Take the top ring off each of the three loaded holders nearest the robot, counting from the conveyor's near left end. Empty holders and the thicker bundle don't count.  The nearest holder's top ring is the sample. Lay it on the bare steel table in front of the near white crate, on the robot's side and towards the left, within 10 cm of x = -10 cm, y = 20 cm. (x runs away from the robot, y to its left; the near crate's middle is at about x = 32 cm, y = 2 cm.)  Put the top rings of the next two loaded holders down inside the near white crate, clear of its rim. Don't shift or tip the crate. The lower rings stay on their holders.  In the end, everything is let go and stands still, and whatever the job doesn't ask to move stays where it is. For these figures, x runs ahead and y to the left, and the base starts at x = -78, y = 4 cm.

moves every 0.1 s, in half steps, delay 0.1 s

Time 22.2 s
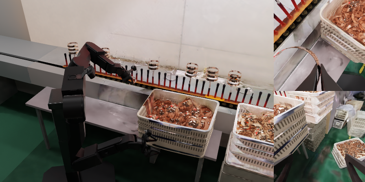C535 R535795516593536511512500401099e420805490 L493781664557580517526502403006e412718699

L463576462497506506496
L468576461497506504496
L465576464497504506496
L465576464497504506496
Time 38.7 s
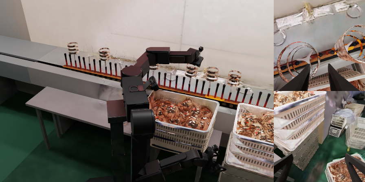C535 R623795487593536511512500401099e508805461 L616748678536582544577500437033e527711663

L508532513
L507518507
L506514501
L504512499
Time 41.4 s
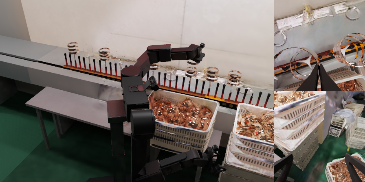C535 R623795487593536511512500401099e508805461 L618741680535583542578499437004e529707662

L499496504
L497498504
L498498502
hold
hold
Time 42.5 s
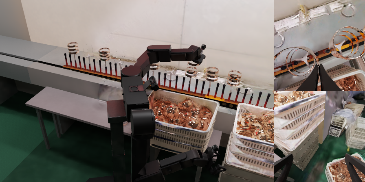C535 R623795487593536511512500401099e508805461 L619741673539583541572500431004e528707662

L489510427498528500497
L488510431498526500497
L491512426498528502497e487496504
L489510427498528500497e489494504
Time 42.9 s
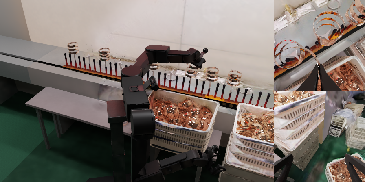C535 R623795487593536511512500401099e508805461 L618742659546583533558500418004e526707663

L487508437500526500497
L488510435500528500497
L490518434500530500497
L489520440498526500497
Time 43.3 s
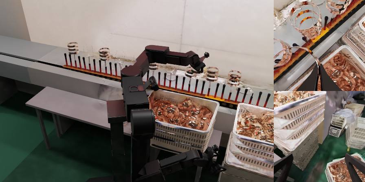C535 R623795487593536511512500401099e508805461 L618743645552582524541501409004e526707664

L488532444498524502497
L489536440498528502497
L488534448498524502497
L488540450496524501497
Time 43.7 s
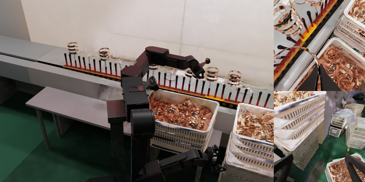C535 R623795487593536511512500401099e508805461 L617749634555582514523502403004e526709664

L492544446496528501497
L489548454498524502497
L489552456498522502497
L489560454498526502497
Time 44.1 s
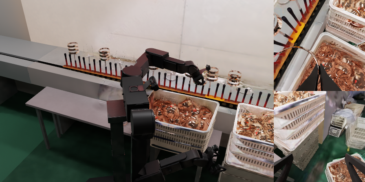C535 R623795487593536511512500401099e508805461 L617756624558581504505501400004e526713664

L489564456497524504497
L488570462499522506497
L490572462499526504497
L492576462499526504497
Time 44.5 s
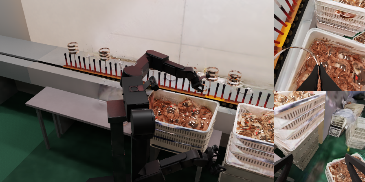C535 R623795487593536511512500401099e508805461 L616766616558581493487501401004e527717664

L494582471499522506497
L496582475499522504497
L497580477499522504497
L495582483499518504497
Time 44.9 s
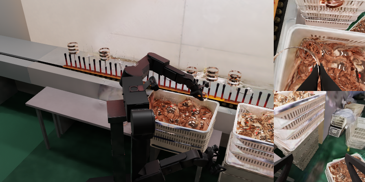C535 R623795487593536511512500401099e508805461 L615780609555581482468501405004e529722662

L498582486501512504497
L494584485501510506497
L496584485499506504497
L495586493
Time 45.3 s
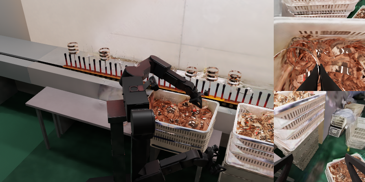C535 R623795487593536511512500401099e508805461 L616793605553582477458502409004e532727660

L493588495
L493588495
L494580497
L493570503
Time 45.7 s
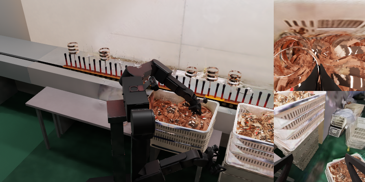C535 R623795487593536511512500401099e508805461 L616808603553582477458501409004e536733658

L495558505
L495538503
L496534501
L496532499
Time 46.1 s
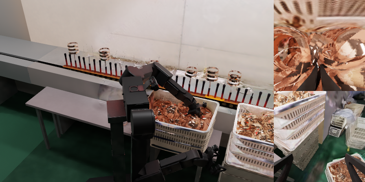C535 R623795487593536511512500401099e508805461 L616816604552582477458501409004e537737656

L494536499
L492532499
L494528499
L494526499
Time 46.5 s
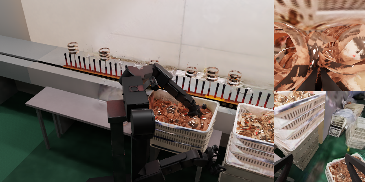C535 R623795487593536511512500401099e508805461 L616820604552582477458501409004e538739655

L494526499
L492526497
L494522499
L492516499
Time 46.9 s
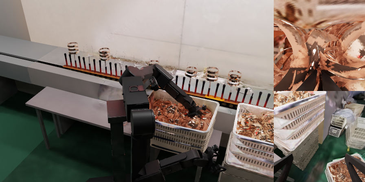C535 R623795487593536511512500401099e508805461 L616822604552582477458501409004e539740654

L494512499
L494510499500500502531
L494510499500500502531
L494510499500500502524
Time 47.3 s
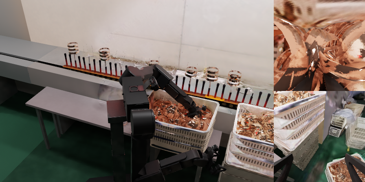C535 R623795487593536511512500401099e508805461 L616823604552582477458501409019e539741654

L494510499500500502506
L496506497
hold
hold
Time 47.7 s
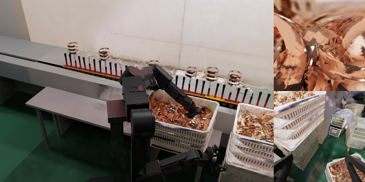C535 R623795487593536511512500401099e508805461 L615824604551583477458501409033e539741654

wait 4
L500456500
L500412500
L507370495497502493500
L517354509497498491500
L512360512497498493500
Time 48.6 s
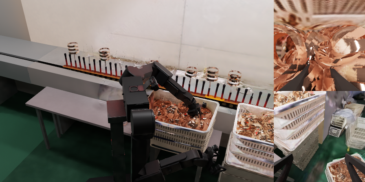C535 R623795487593536511512500401099e508805461 L614812603549584478458501409033e537735657

L512366512497500493500
L515370522497496493500
L519372531499490492500
L519384535500478490500
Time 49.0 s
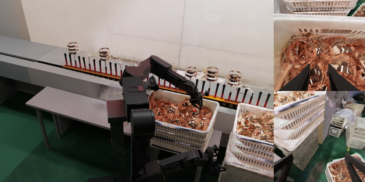C535 R623795487593536511512500401099e508805461 L616790606550584479460500408033e532725661

L519392535498470488500
L515402535498468490500
L518402539498468490500
L521402546498468488500
